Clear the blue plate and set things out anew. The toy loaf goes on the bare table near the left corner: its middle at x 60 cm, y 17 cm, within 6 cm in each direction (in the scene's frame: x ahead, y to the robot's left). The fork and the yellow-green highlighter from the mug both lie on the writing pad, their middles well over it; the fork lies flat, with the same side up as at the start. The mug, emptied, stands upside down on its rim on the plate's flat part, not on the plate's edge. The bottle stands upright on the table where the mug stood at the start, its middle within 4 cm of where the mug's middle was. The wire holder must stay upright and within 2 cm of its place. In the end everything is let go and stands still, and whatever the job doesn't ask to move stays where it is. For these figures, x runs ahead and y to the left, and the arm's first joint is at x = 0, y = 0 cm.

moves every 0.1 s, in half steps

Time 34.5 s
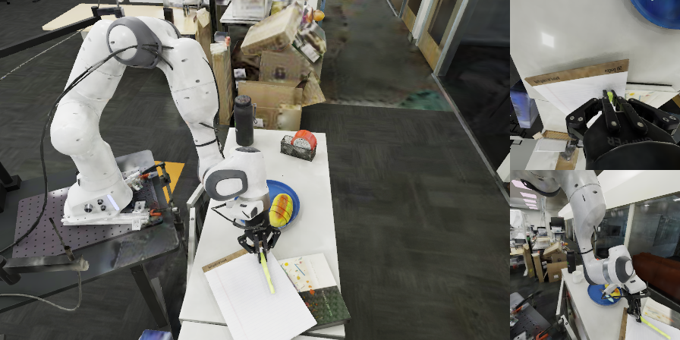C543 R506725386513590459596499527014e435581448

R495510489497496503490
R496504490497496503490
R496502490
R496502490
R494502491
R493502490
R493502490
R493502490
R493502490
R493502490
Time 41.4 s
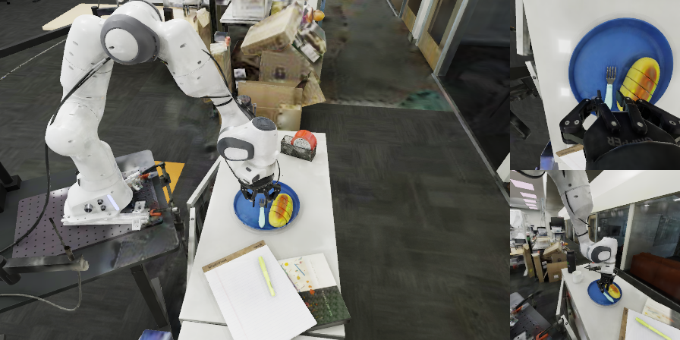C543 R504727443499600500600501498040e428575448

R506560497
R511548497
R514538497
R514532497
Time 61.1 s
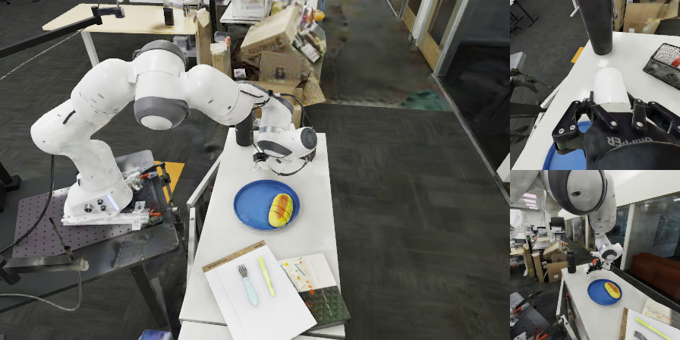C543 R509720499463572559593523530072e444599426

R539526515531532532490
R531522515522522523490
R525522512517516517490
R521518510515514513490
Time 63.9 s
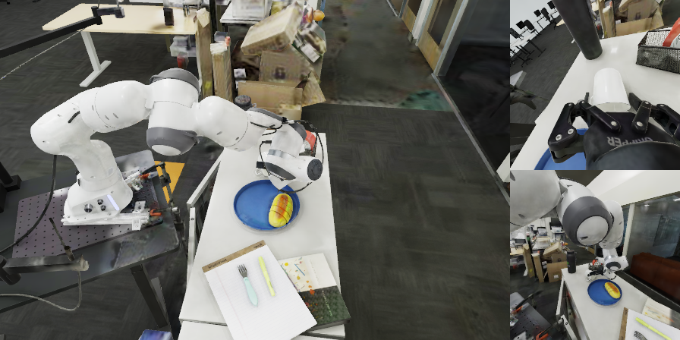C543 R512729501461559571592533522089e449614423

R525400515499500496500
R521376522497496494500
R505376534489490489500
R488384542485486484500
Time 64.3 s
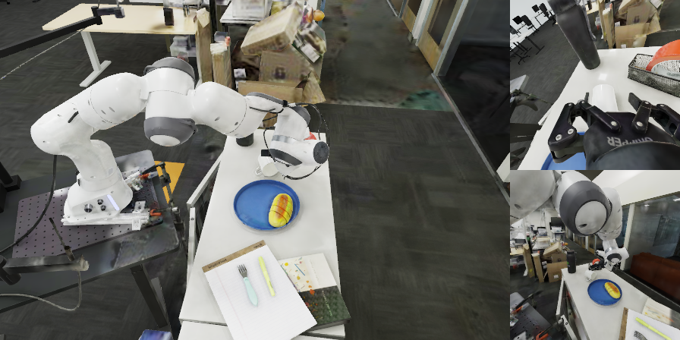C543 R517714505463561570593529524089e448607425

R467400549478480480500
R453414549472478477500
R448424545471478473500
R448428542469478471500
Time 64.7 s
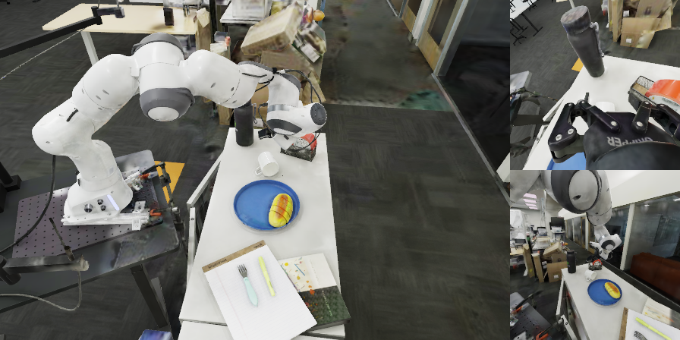C543 R513702515462572559592522533089e443594433

R447430537468478470500e431388564
R447430535469478468500e426394564
R447432535468476467500
R447434532467476466500
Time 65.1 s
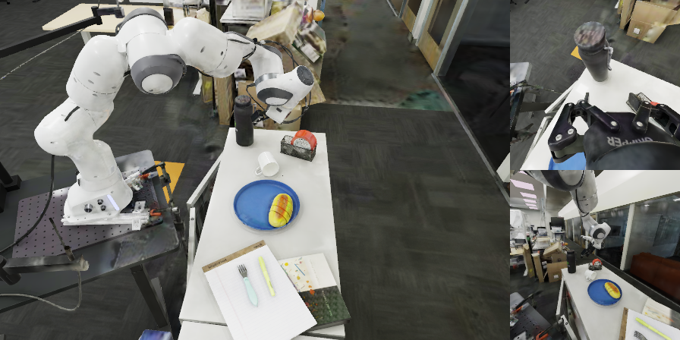C543 R507692525466583544589514543089e436583443

R449436530467476466500
R450436532468478464500
R453436532469478466500
R453438532469476466500
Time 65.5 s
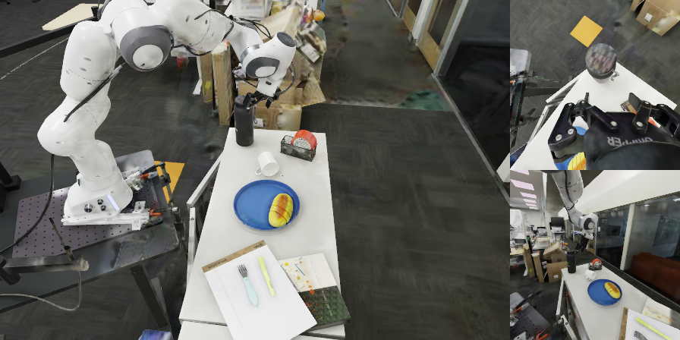C543 R501684533474592529585508552089e428574450

R451438533469476466500
R451440536471476467500
R450440537471476467500
R450442537471476467500
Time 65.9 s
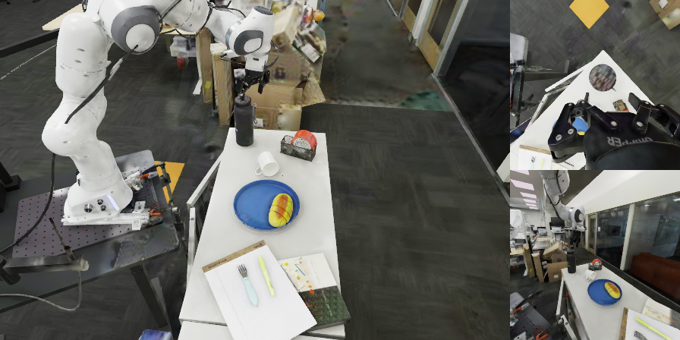C543 R494674543489599511577501564089e419568458

R456460526475480474500
R463478514482486481500
R473494501487492487500
R485502490490496493500
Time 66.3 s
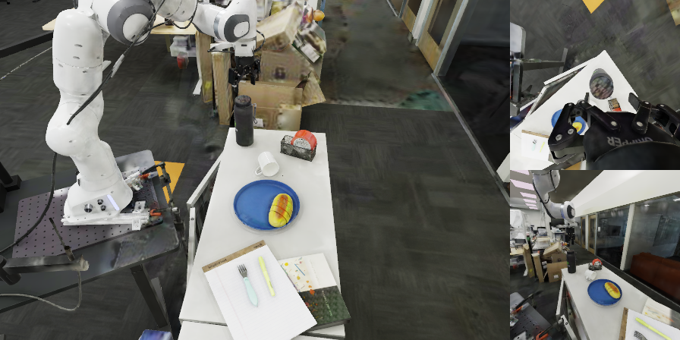C543 R488670549498600503571500570089e414566462

R492510483493498496500
R495514483
R496518484
R496518487
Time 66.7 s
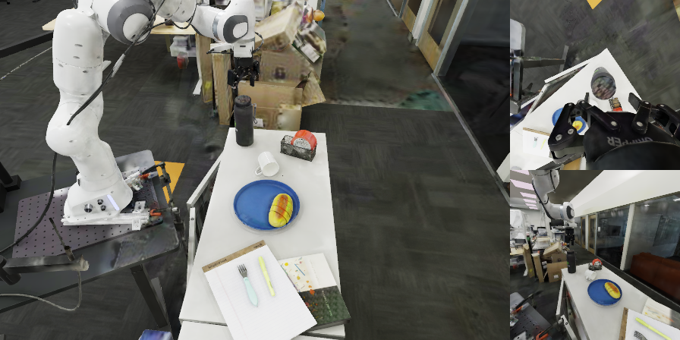C543 R488672548499600500571501571089e414566462

R497520491
R497516494
R500512497
R501510499
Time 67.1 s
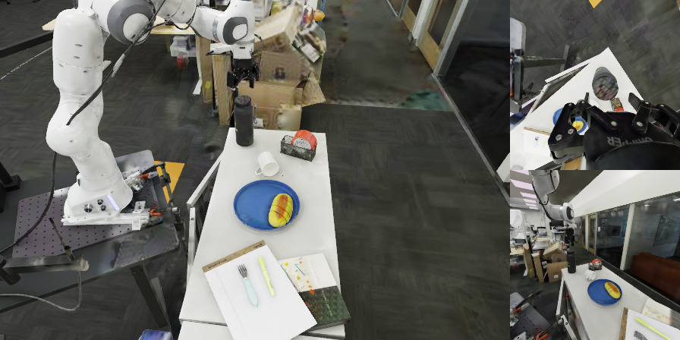C543 R487673547499600499571502571089e414566463

R501508499
R501508499
R501508499
R501508499
R501508499
R501506499
R500504497
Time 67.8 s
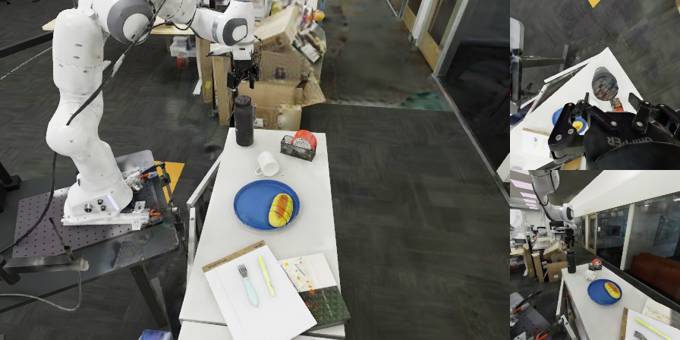C543 R487674547499600500571501571089e414566462

hold
hold
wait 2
R500514497
R500528497
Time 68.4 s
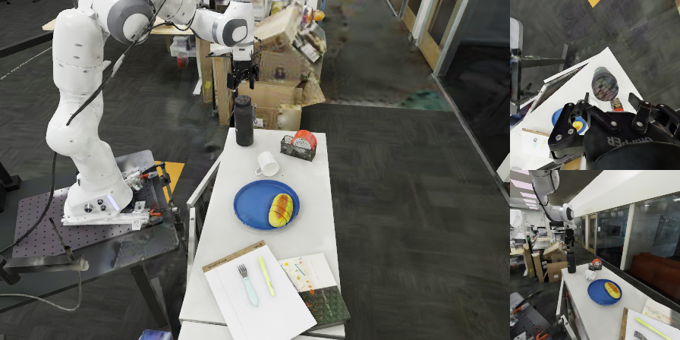C543 R487675547500600500571500571089e414567462

R499544496
R499556499
R499560499
R499562501
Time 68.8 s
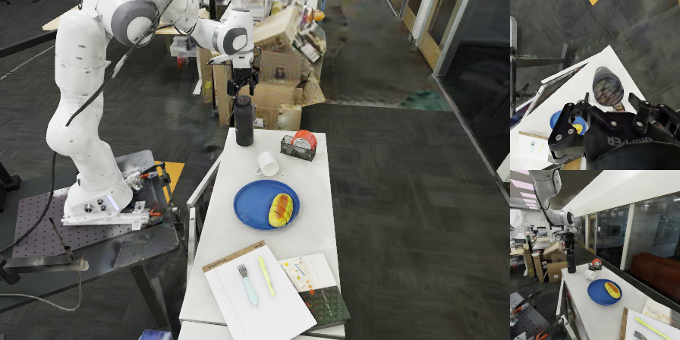C543 R487682546500600500571500571089e416568463

R500550503
R499538504
R500522506
R500510506
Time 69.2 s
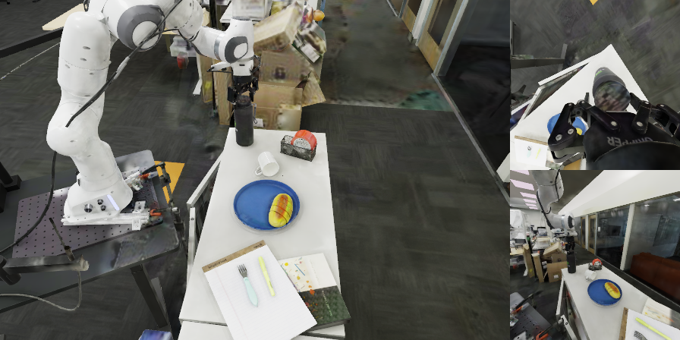C543 R487688546499600500571501571089e419570463

R501502504500500500460
R501500504500500500460
R501500504500500500460
R499502501500500500460
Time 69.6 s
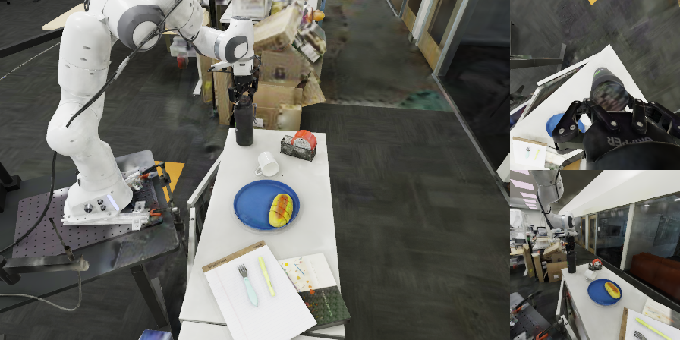C543 R488688547500600501571499571071e419570463

R496506499499500501460
R496506499499500501460
R493492496499500501460
R490476493
R482448470499512501490
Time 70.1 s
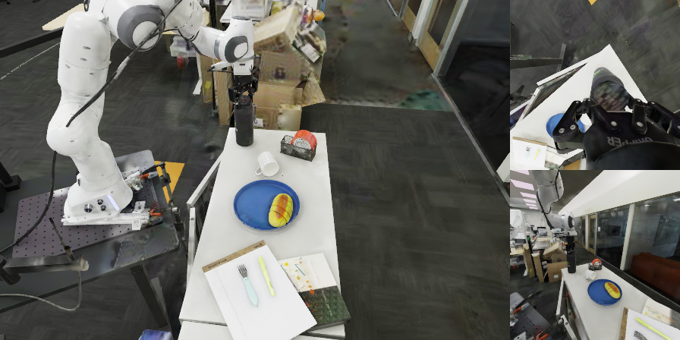C543 R488687547500600501571499570070e418569463

R475422449499524501490
R471428425499540501460
R472440410497548500460
R470458403497554500460
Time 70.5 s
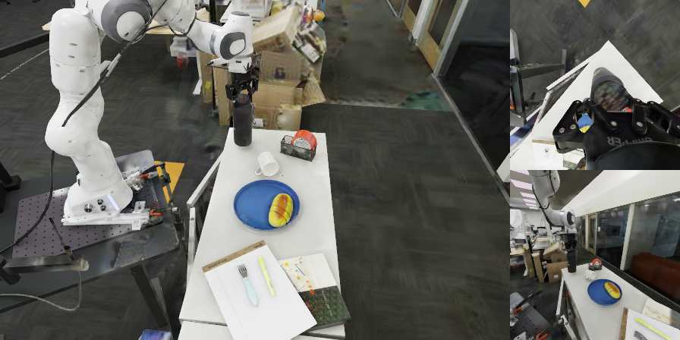C543 R487682540500600501581500559069e413565461

R470472403497556500490
R473478406500558500490
R480480411500558497490
R481478412501560496490
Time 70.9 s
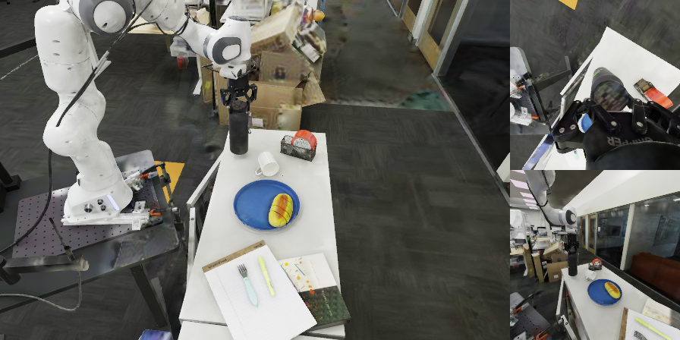C543 R483682525498600499595502531069e404560457

R481478415501560496490
R481478415501558496490
R483478416501558496490
R483480419501556496490
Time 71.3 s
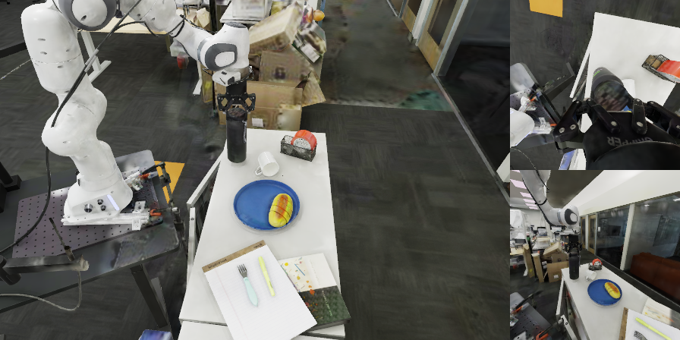C543 R482683514498600499600502505069e398558456

R484480426501552496490
R488480447501540496490
R491488462501530496490
R492496474503524494490
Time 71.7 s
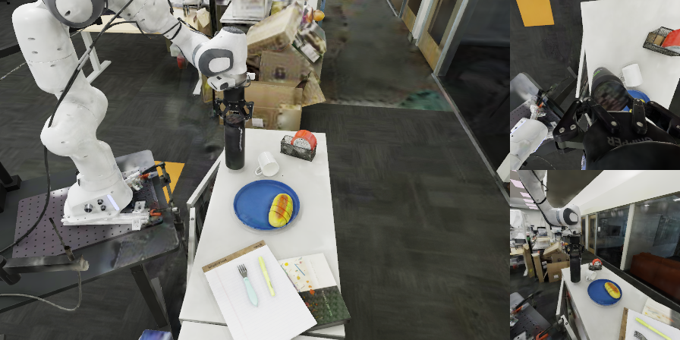C543 R480684504498600499598502482069e393556455

R495502480504520496490
R496500484503514497490
R499498490503510497490
R501496496503506497490
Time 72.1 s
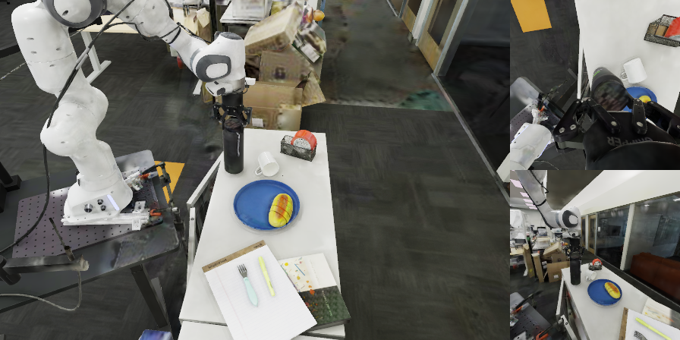C543 R479687502498600499597501476069e393556454

R504498501
R504498501
R504502501
R504508501
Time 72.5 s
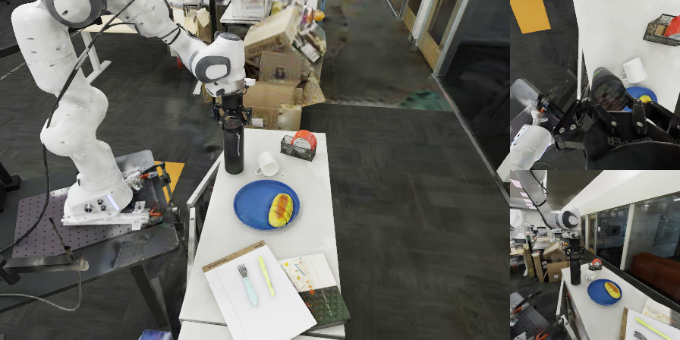C543 R479687502499600499597501475069e393556454

R504506501
R503506500
R503506500
R503506500
R503506500
R503506500
R501506501
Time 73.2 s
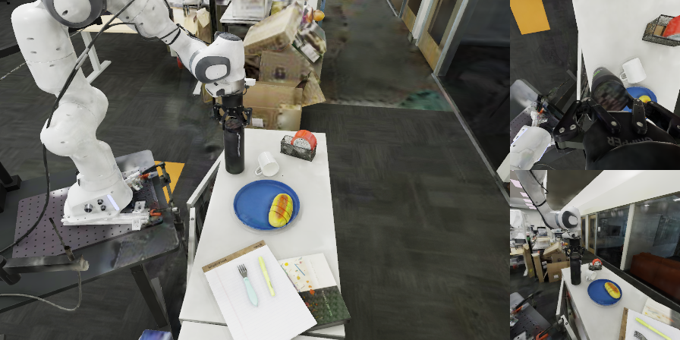C543 R479687502500600500597500474069e393556454

R500506500
R500506500
R500506500
R499506501
R500502500500500500520
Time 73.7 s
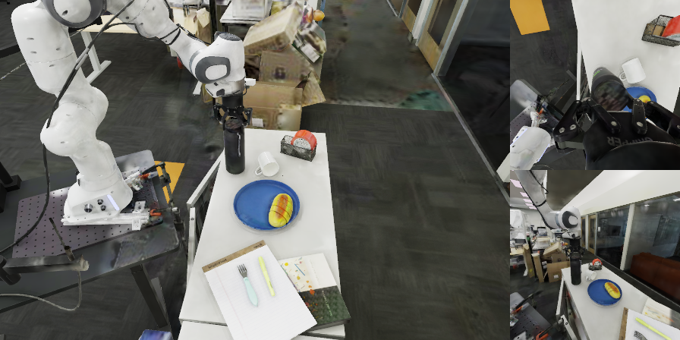C543 R479687502500600500597500474069e393556454

R500498500500500500520
R500482500500500500520
R501464501500500500513
R503442500
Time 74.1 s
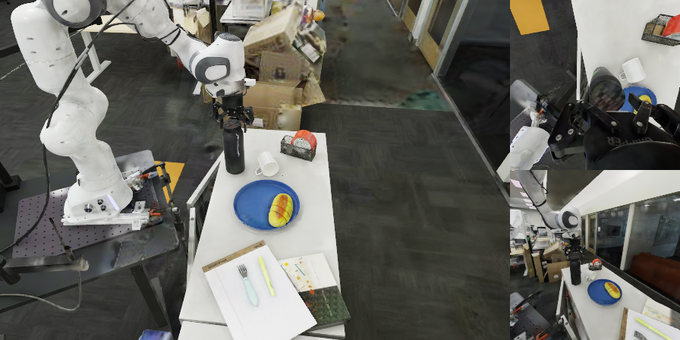C543 R479687501500600500597500474089e393556454

R503422500
R517420478
R532426458
R539440448
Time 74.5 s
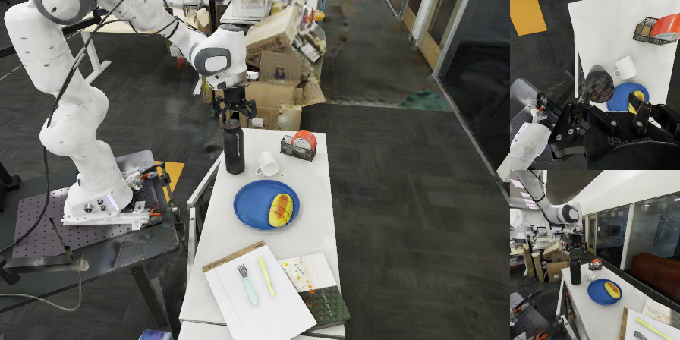C543 R483679498503600499596497472089e388555454

R546460438503496506500
R550474437503496506500
R555484436501496507500
R558492436501494507500
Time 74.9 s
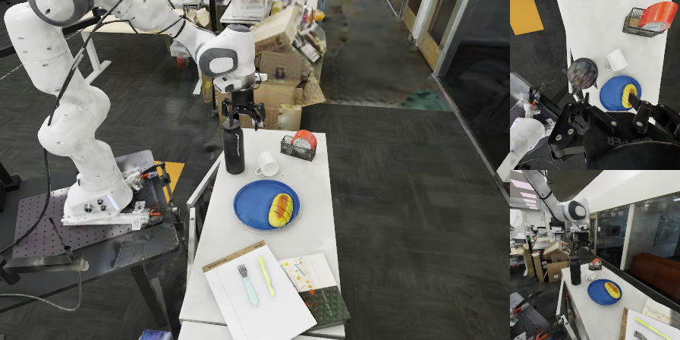C543 R491676487503600499596497471089e390555452

R562500434501494507500
R565504434501494507500
R562522437501494507500
R559538443501494507500
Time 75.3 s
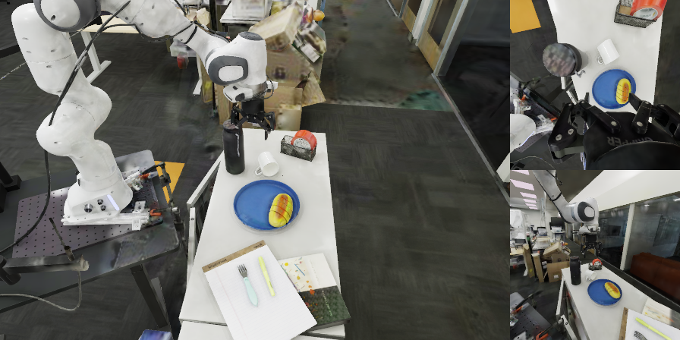C543 R499678476502600499596498471089e396557449

R556550448501494507500
R556560451501494504500
R557564453503494503500
R557566453503494503500
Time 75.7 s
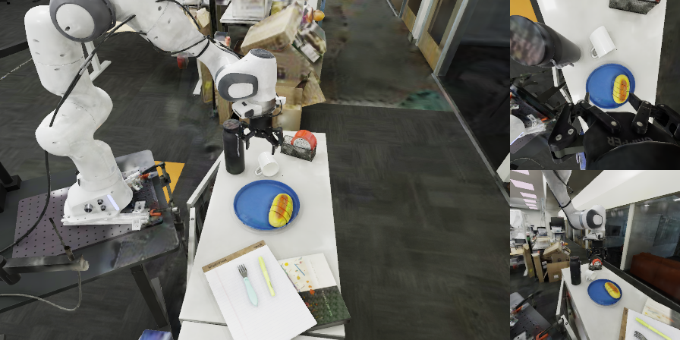C543 R505687468501600499596499471089e406560446

R557566453503494503500
R559568454501494501500
R559568454501494501500
R559570454501494501500
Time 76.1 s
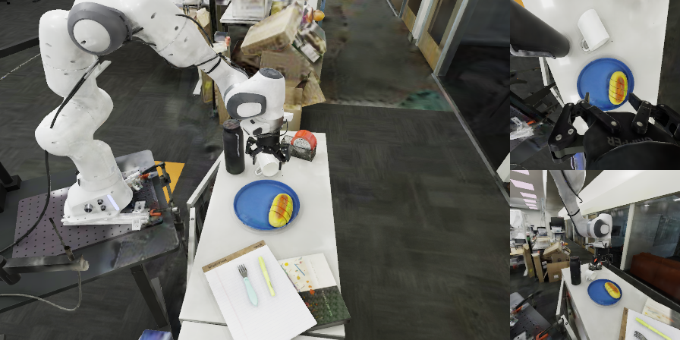C543 R511698460501600499596499470089e415565442

R557570453503494503500
R559570451501494501500
R556570454501494501500e568554487
R553566460501494501500e562552490
